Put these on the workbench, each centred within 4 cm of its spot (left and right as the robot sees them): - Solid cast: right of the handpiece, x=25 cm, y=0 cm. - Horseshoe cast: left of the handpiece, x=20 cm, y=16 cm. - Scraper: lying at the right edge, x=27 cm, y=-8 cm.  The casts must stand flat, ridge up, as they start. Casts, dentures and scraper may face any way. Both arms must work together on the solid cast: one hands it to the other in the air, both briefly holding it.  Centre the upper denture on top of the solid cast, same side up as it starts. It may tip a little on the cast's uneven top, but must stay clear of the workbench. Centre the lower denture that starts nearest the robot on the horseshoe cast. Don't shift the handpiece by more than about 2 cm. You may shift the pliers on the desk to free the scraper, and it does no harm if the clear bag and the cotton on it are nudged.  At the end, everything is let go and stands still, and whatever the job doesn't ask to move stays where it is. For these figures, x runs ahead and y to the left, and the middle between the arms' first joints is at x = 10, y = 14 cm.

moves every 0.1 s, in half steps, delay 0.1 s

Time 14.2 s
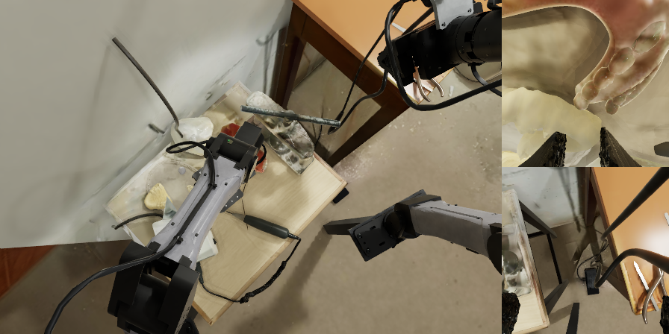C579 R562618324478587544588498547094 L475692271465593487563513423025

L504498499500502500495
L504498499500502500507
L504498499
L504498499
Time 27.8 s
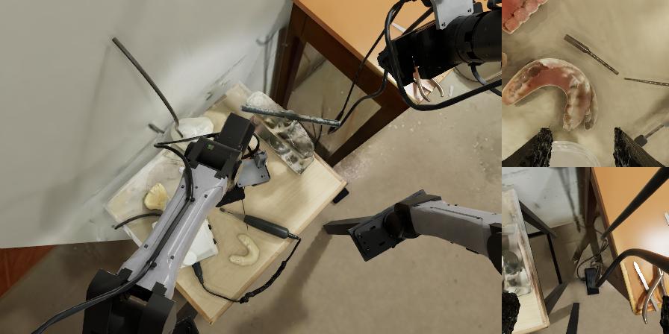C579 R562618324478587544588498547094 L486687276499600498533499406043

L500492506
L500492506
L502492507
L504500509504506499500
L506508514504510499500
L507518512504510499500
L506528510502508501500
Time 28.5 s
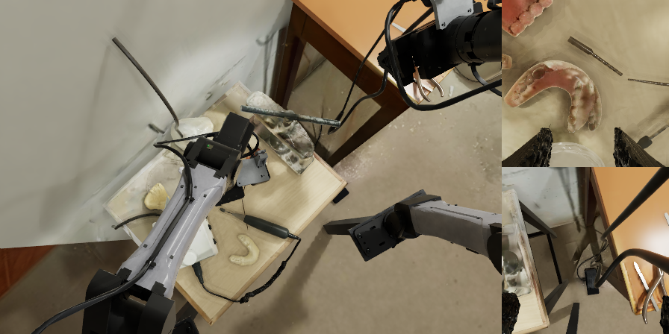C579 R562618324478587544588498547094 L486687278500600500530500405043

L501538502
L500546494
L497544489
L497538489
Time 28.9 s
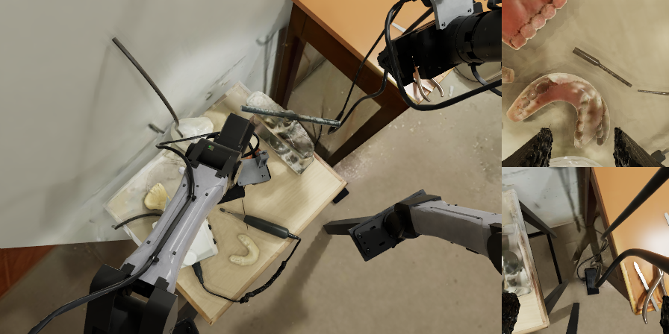C579 R562618324478587544588498547094 L487690278500600501529501404043

L498528491
L498522493
L498516493
L498514493
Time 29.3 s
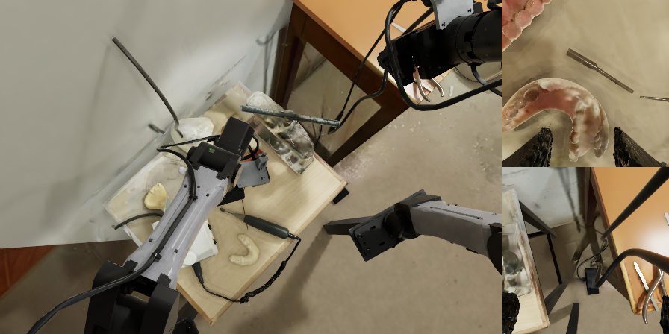C579 R562618324478587544588498547094 L487692278501600501529501404043

L498514491495500503500
L496514491495500503500
L496514491495500503500
L496514491495500503500
L496514491495500503500
L496514491495500503500
L496514491
L498510493
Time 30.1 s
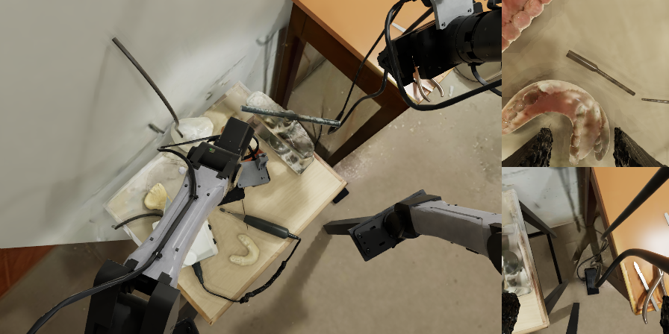C579 R562618324478587544588498547094 L487694278500600501529501404043

L500506494
L499502496
L499502496
L499502496
L499502496
L499502496
L499502496
L499502496
L499502496
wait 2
L499502498499500502495
L499502498499500502495
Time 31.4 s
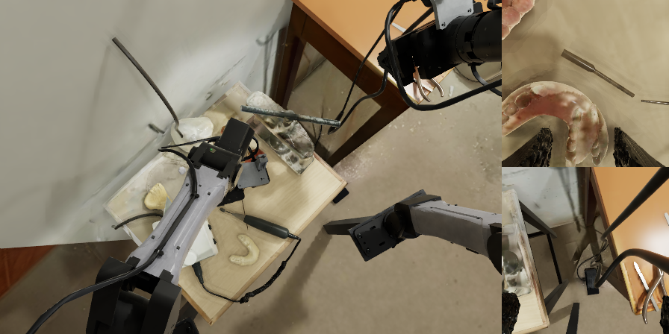C579 R562618324478587544588498547094 L486694278500600500529500404042

L499502496498500501494
L499502496498500501494
L499502496498500501494
L499502496498500501494
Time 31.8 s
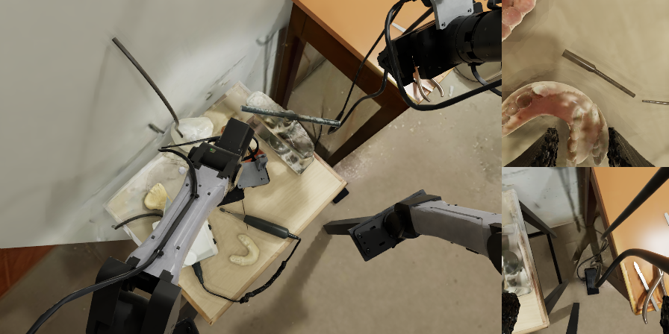C579 R562618324478587544588498547094 L486694278500600500529500404033

L499502496498500501494
L499502496498500501494
L499502496498500501494
L499502496498500501494
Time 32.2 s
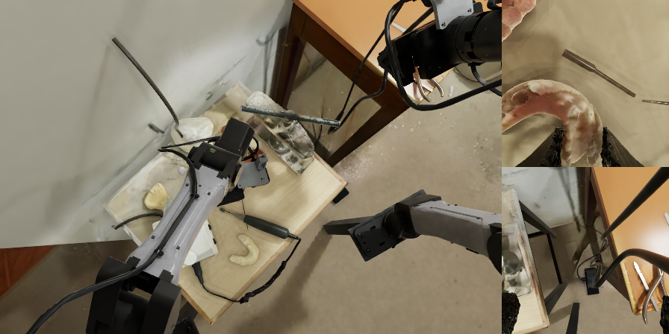C579 R562618324478587544588498547094 L486694278500600500529500404026

L499502498498500501495
L499500498498500501495
L499500498498500501507
L499502498
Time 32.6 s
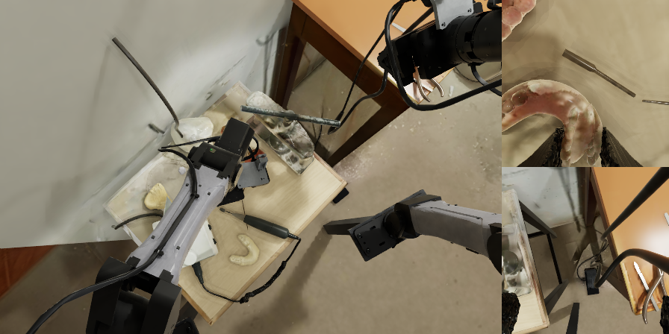C579 R562618324478587544588498547094 L486694278500600500529500404026

hold
hold
hold
L497502497
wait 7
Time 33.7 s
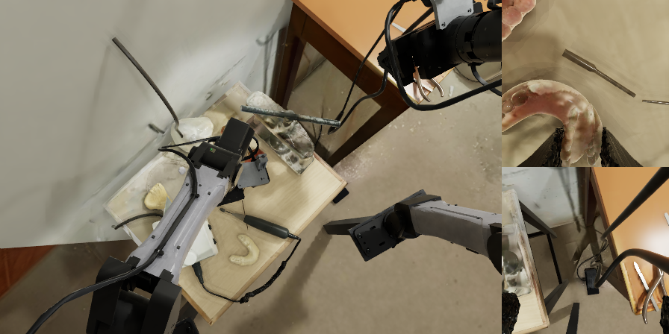C579 R562618324478587544588498547094 L486694278500600500529500404026

L501478490
L501458482498498501500
L507436469
L515414467502496501500
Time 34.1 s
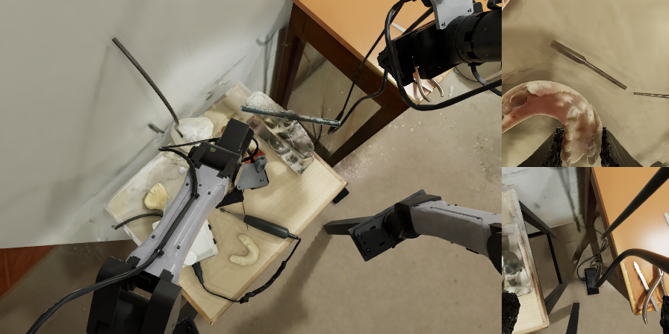C579 R562618324478587544588498547094 L485694274497600494529495404026

L533392455509498498500
L543372448516498494500
L548366432519502491500
L543376412517504492500
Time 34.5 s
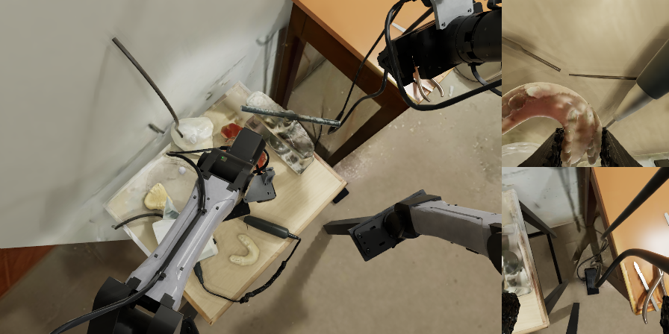C579 R562618324478587544588498547094 L490683265496600494527495404026

L533402393512510493500
L529422388512514493500
L517450386513522489500
L509470392516526486500
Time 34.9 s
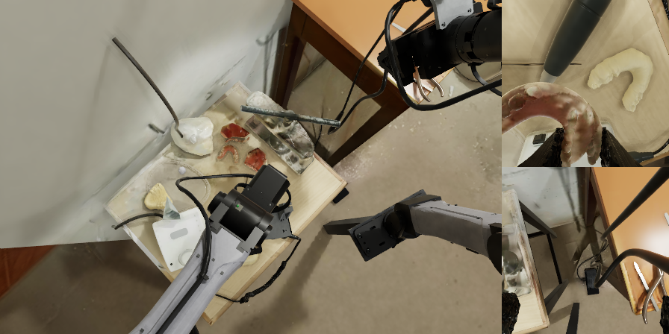C579 R562618324478587544588498547094 L495673245495600494516495401026

L505506422516522486500
L514532462519516482500
L521538498519508482500
L525530513519504482500
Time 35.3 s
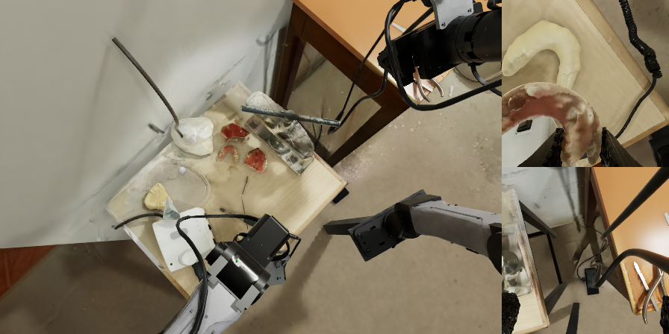C579 R562618324478587544588498547094 L490680230491599491507492401026

L532504525520502481500
L532492527520502481500
L528486526519502482500
L525486521517502484500
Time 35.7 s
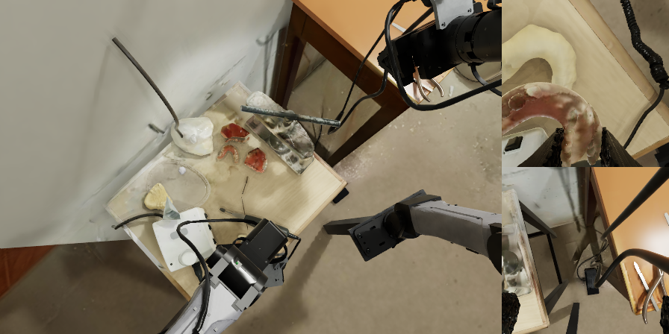C579 R562618324478587544588498547094 L491683231493600493507494400026

L523486521516502486500
L523484521516502486500
L524484519514502485500
L522484518514502485500
L522484518514502485500
L522484518514502485500
L522484518514502485500
L522484518514502485500
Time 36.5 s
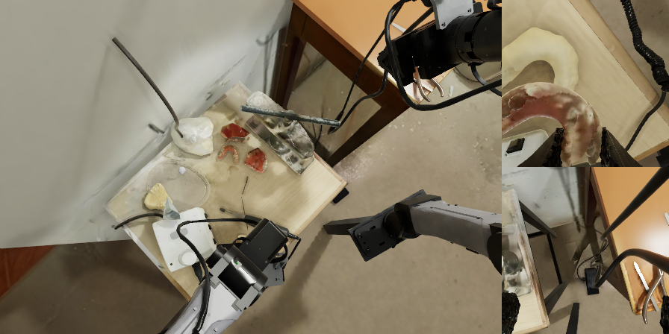C579 R562618324478587544588498547094 L492683231494600494507494400026

L520484518514502487500
L517486513511502489500
L512490508508502492500
L507494504505502495500
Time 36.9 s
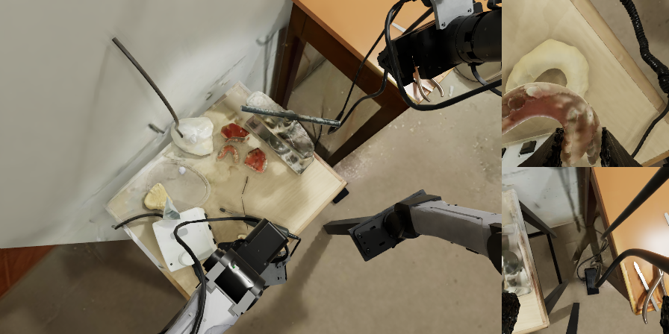C579 R562618324478587544588498547094 L494682233498600498507499400026

L505494504
L505492504
L505492504
L505492504
L505492504
L505492504
L505494504
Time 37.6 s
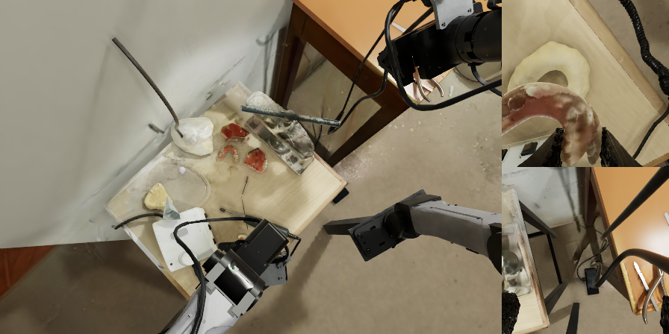C579 R562618324478587544588498547094 L494681233499600499506499400026

L503498503
hold
hold
hold
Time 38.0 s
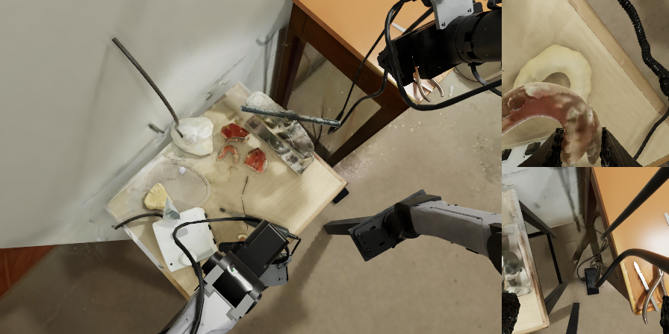C579 R562618324478587544588498547094 L494681233500600500506500400026

hold
L501512502
L503522503502500499500
L503530503
L501532502
L503530505
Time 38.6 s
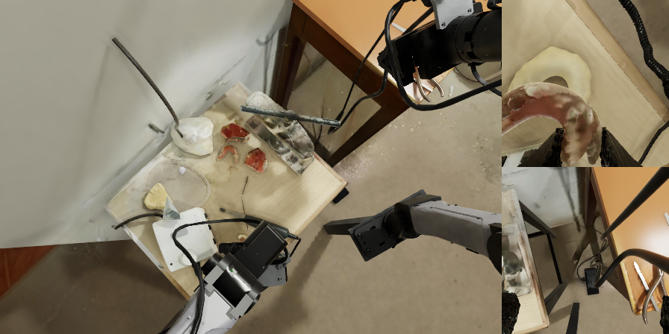C579 R562618324478587544588498547094 L494684233500600501506501400026

L503528505
L503526505498500501500
L501526502
L498530499495500505500
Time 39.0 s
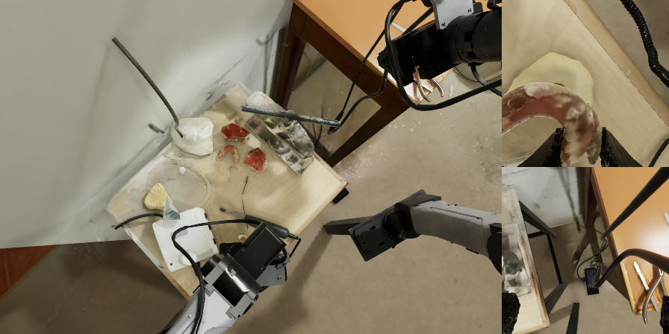C579 R562618324478587544588498547094 L495686234502600502505502400026

L497532497495498505500
L497528497495498505500
L496522499
L498516499
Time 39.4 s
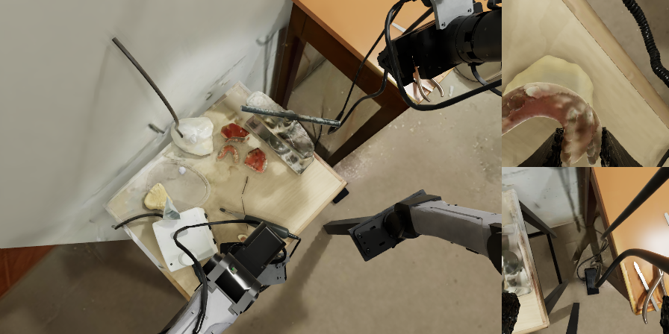C579 R562618324478587544588498547094 L495688233501600502505502400026

L496516499
L497516497495498505500
L497516497495498505500
L496516499495498505500
L497516497495498505500
L496516499496498505500
L496514499496498505500
L496514499496498505500
L497514497495498505500
L497514497495498505500
L497514497495498505500
L497514497496498505500
L497514497496498505500
L496512499
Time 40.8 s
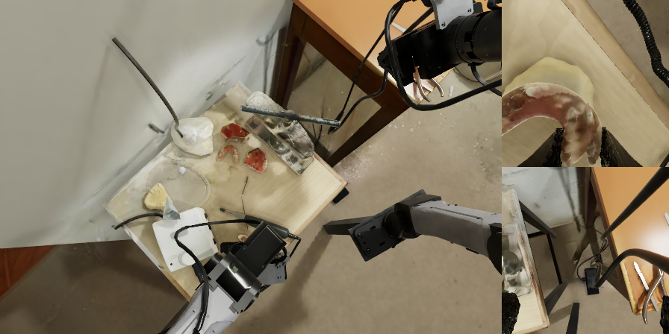C579 R562618324478587544588498547094 L495689233501600501505501400026

L496510499
L496510499
L496510499497498503517
L496510499497498503517
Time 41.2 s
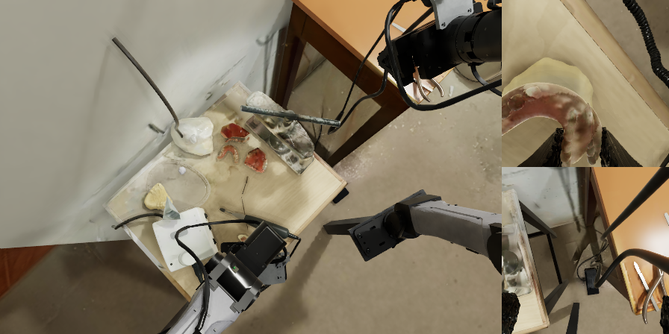C579 R562618324478587544588498547094 L495689233501600501505501400032

L496510499497498503510
L496510499
L496510499
L498508499
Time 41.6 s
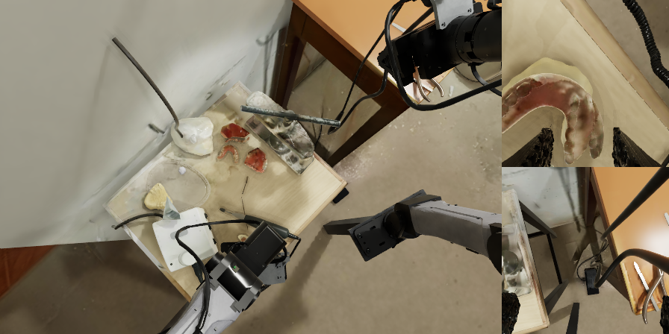C579 R562618324478587544588498547094 L495689233500600500505500400042

L498504501
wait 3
L496490499
L495480496498498501500
L493466494
L491454493
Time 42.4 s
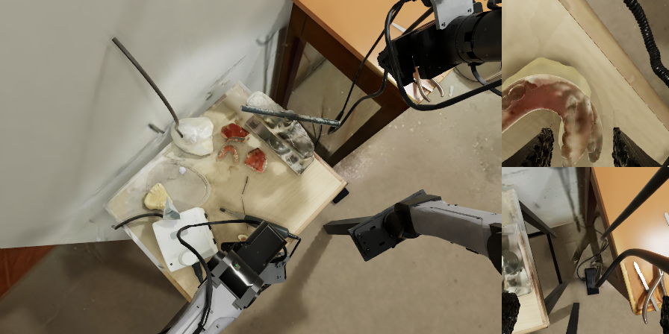C579 R562618324478587544588498547094 L494690232499600499505499400042

L493434494497498503500
L493416494
L488398499499484502500
L477390502501472502500
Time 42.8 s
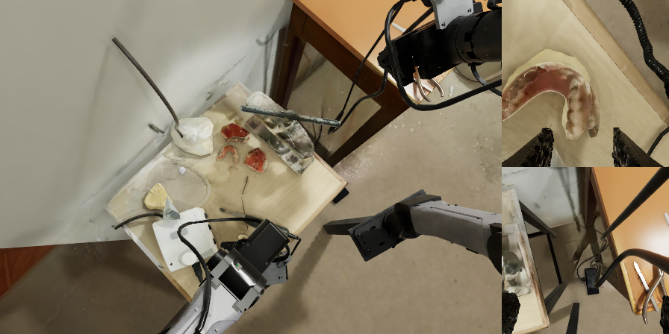C579 R562618324478587544588498547094 L495682233498600499506499400042

L461406508501450504500
L446424516500432506500
L435438519500418508500
L434440521499414510500
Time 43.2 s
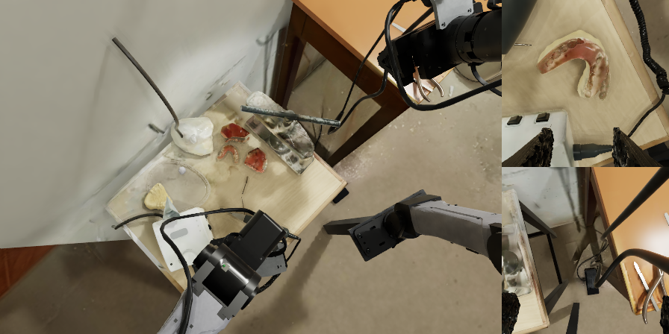C579 R562618324478587544588498547094 L490672237498600499532499405042

L436438522502414509500
L435438524502414509500
L434442521501412511500
L432442521501412511500
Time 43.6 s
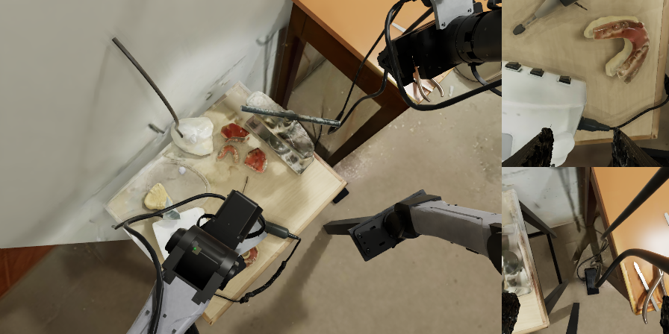C579 R562618324478587544588498547094 L483664243497600499568501427042

L434446521499412512500
L432450521498412514500
L434454521496412514500
L435454519498412514500
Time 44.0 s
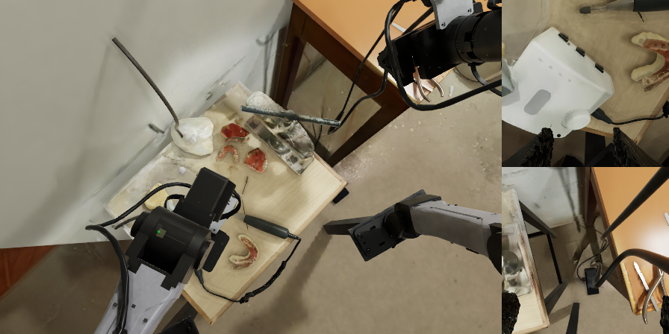C579 R562618324478587544588498547094 L476658248495600499590504457042

L432464529501414513500
L430474537501414513500
L422502551501414513511
L419522563503414513511
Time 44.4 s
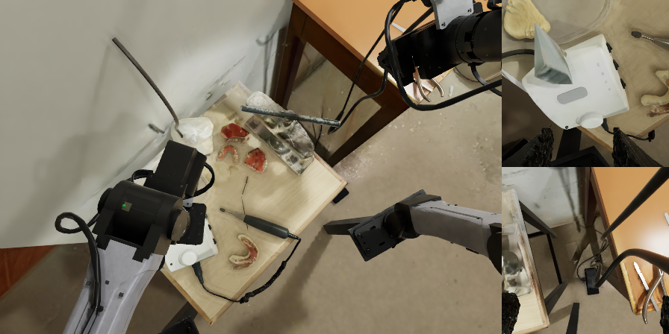C579 R562618324478587544588498547094 L467655255493600497600507498044

L416544572503416511516
L416556587507420512511
L423562593511430511513
L428566590514440510508
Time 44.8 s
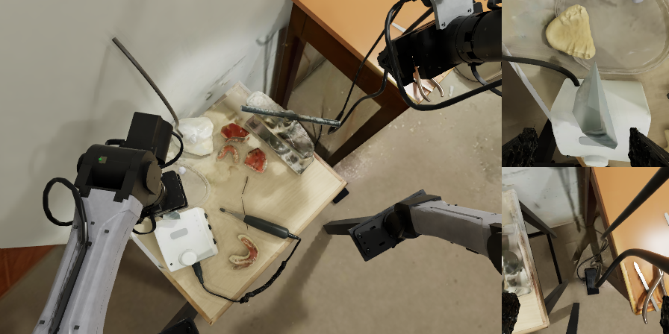C579 R562618324478587544588498547094 L453666267491599490590513542066

L448564562512460509505
L463560537511478507500
L475556516507488506500
L479558500502494507500
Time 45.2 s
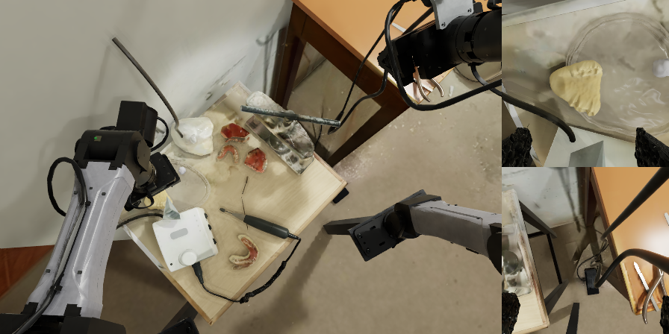C579 R562618324478587544588498547094 L448676273491599491583513554070

L477550500502494507500
L477542500500494506500
L479526502502494507500
L480514505502496507500
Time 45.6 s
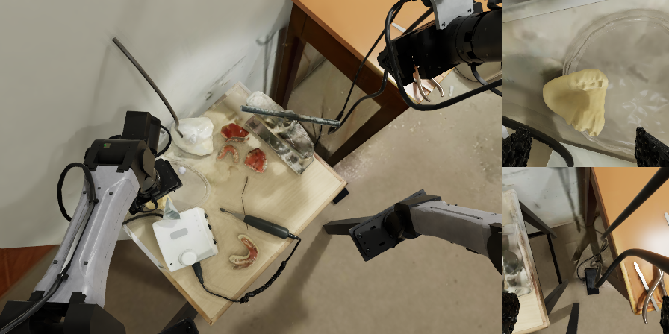C579 R562618324478587544588498547094 L447683272491599491582513555070

L483506502500496506500
L483504502500496506500
L484504500498496506500
L484504498498496506500
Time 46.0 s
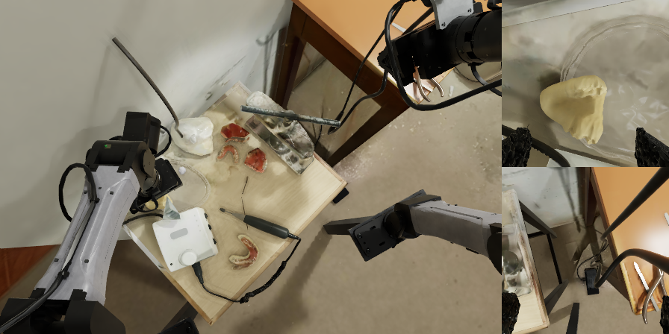C579 R562618324478587544588498547094 L447684273491599492582512555070

L482504497498496506500
L482502497498496506500
L482502497498496506500
L483502495498496506500
L483502495498496506500
L483502495498496506500
L483502495498496506500
L483502495498496506500
L486502496498496506500
L490502497
L496502499
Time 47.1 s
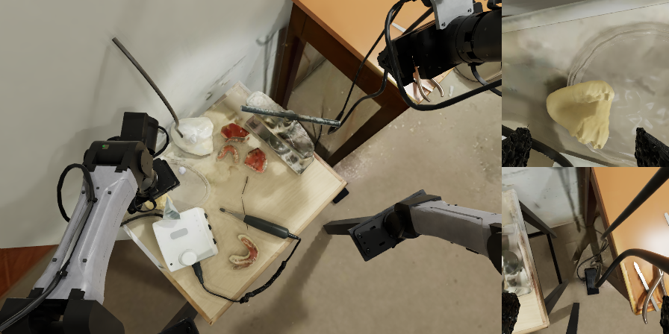C579 R562618324478587544588498547094 L446684272489599492581514556070

hold
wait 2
L493508502500504500500
L488516505500508500500
L487526503500508500500
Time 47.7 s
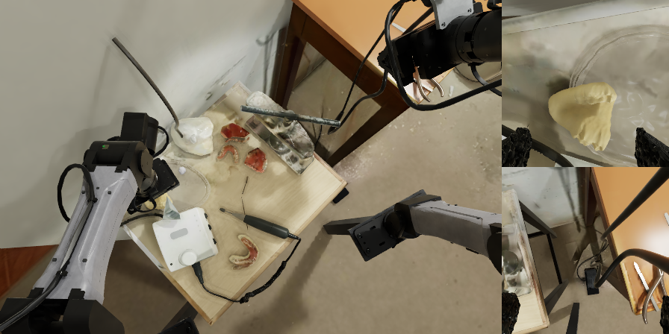C579 R562618324478587544588498547094 L445684272488599492581514557070

L489530501500508500500
L493524502500506500500
L497520503502506501500
L499518504
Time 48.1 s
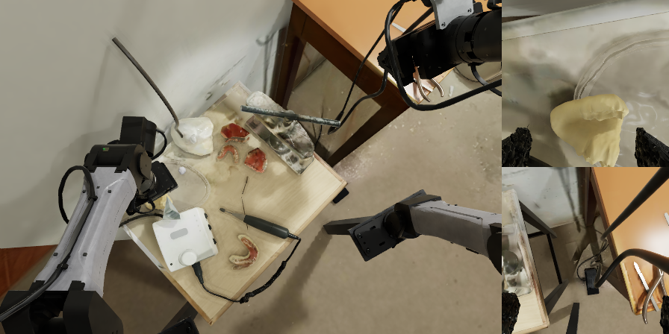C579 R562618324478587544588498547094 L444688272488599491581515556070

L500520500
L499514502
L499514504500506500500
L499516502
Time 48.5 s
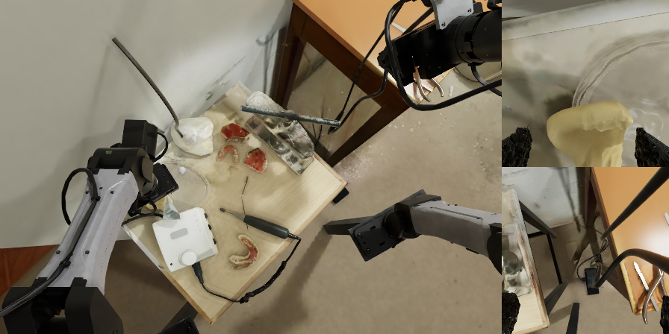C579 R562618324478587544588498547094 L443691271488599492581514556070

L500514500
L500508500
L499504502
hold
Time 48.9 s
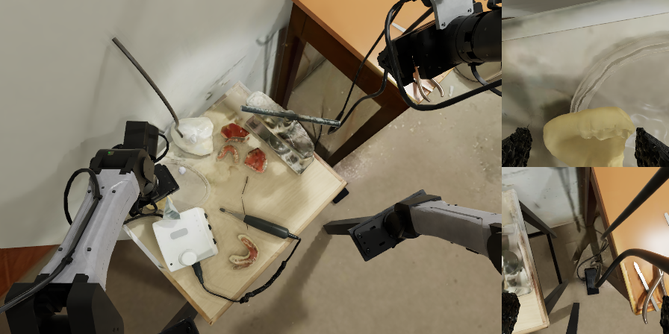C579 R562618324478587544588498547094 L443692271488599492582515556070

hold
hold
hold
L500502500498504499495
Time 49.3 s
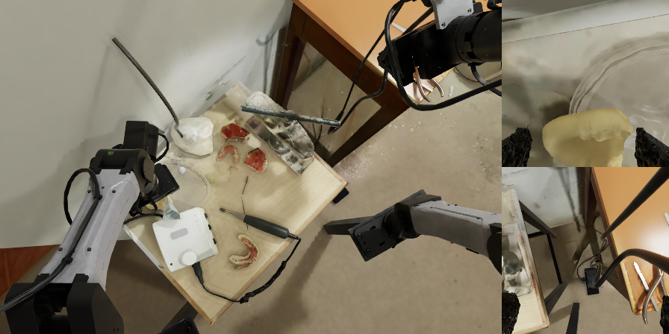C579 R562618324478587544588498547094 L443692272488599492582515555070

L500502500498502499495
L500500500498502499492
L500500500498500499492
L500500500498500499492
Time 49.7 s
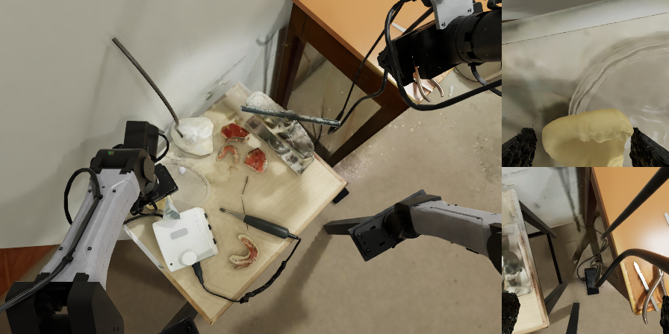C579 R562618324478587544588498547094 L443693271488599492583515554062

L500498500500500500492
L500498500500500500492
L500498500500500500492
L500498500500500500495
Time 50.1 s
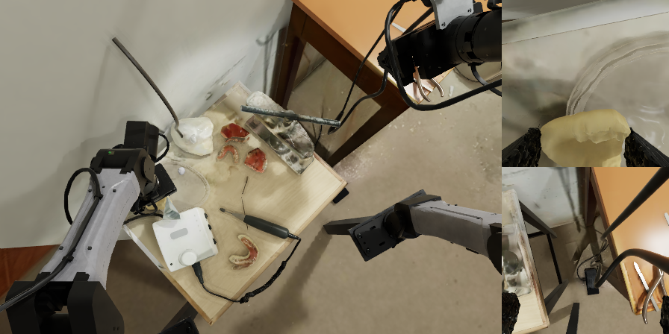C579 R562618324478587544588498547094 L443693271488599492583515554057

L500498500501500498495
L500498500500500500506
hold
hold
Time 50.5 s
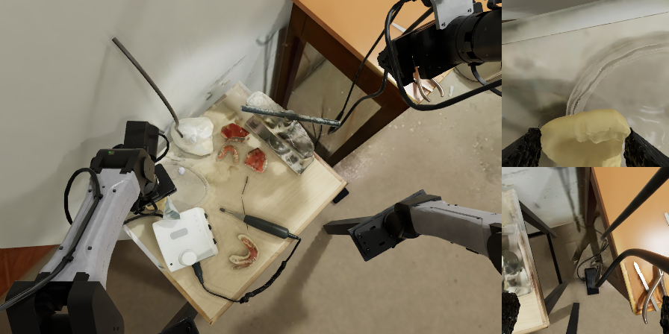C579 R562618324478587544588498547094 L443693271488599492583515554056

hold
R503500488 L499474498498500499500
R508502477 L498452493496502499500
R517502453 L495436495498510499500
R527502431 L493424496499518498500
R525500416502500499500 L491424495501532498500
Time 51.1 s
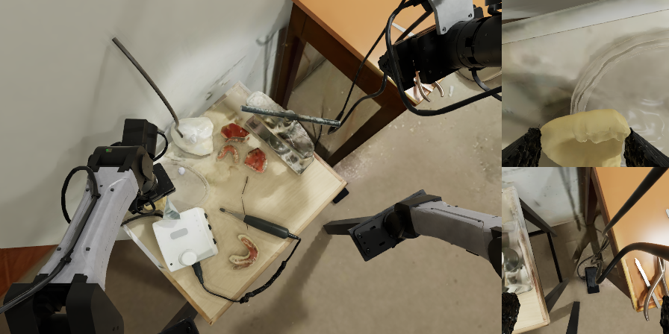C579 R563619322478587545588498547094 L443690271488599490584516552056

R519504408505498497500 L489424495502544499500
R489514426507492496500 L489424495504552499500
R464522449510488494500 L488426497506556500500
R434530478514486495494 L492430498506556500500
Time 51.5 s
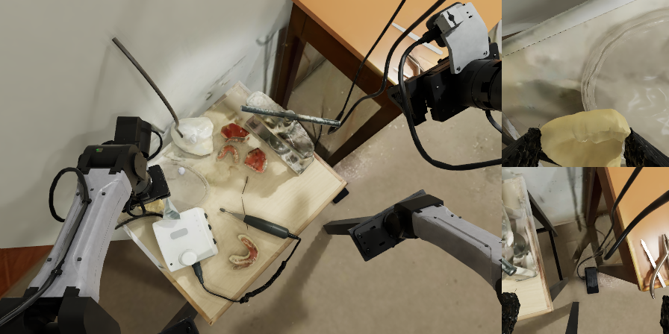C579 R563618309476584548586495551094 L442685270487599491593515534056

R415530506521488500494 L494436498506558500500
R401530512526488503500 L497440497504558499500
R398524509530490510500 L499444496502556499500
R400522495533492517500 L502440492501548498500
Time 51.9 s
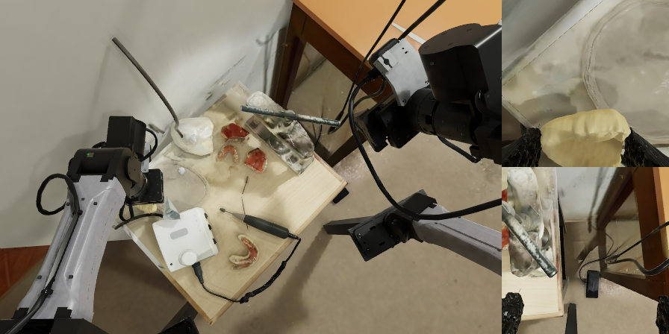C579 R546628303470584546574490566089 L441680271486599496599514505056

R402520488532494521500 L507436491501540498500
R407522475530494527500 L528416495503526497500
R411524467527496530500 L550398499504514495500
R421528456524496534500 L585384494505510489500
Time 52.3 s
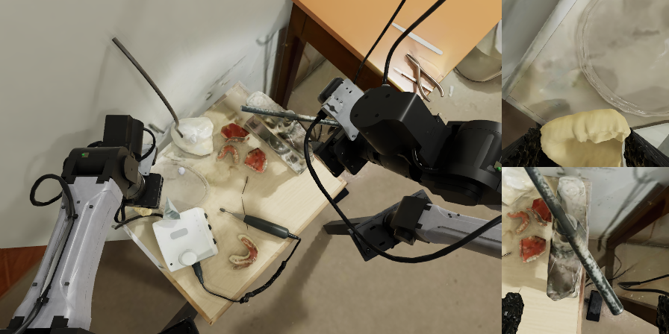C579 R532636296461578549566487574089 L441676270486599495599514491056

R425526448521496537500 L617382482502510484500
R435528443518496540500 L637394471498510477500
R440530438516496542500 L646400467495508472500
R450530432511496544500 L652432473494512463500
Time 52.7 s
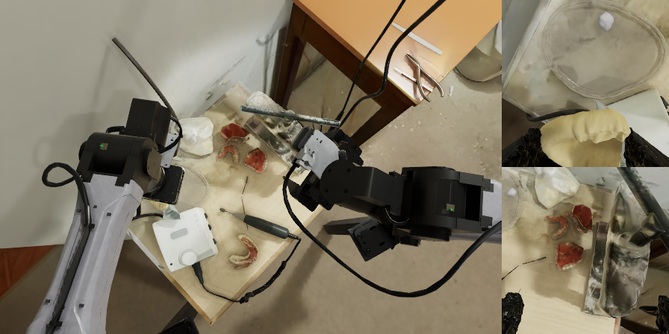C579 R521648281446569548556487582089 L459660273490600500598510481056

R457530430508494546500 L660466475489516456500
R465528432504494547500 L655518478482520452500
R467526433500496546500 L649548485481522447500
R467524445499496543500 L643562494484524446500
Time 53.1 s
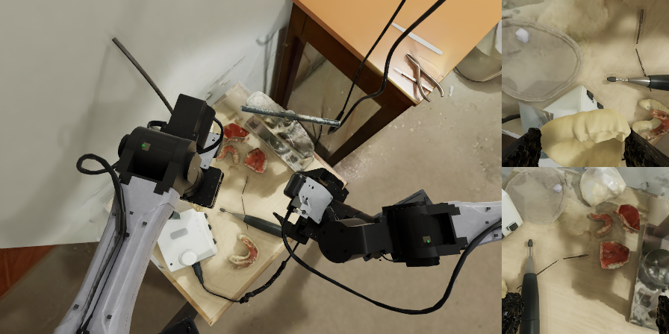C579 R517659266433561542547492588089 L479660271507600494595492470056

R467522454498498539500 L641570499488526445500
R467526476498502531500 L622574500490524452500
R466528489500502523500 L601576501495520459500
R472526505500506516500 L569556496496512470500
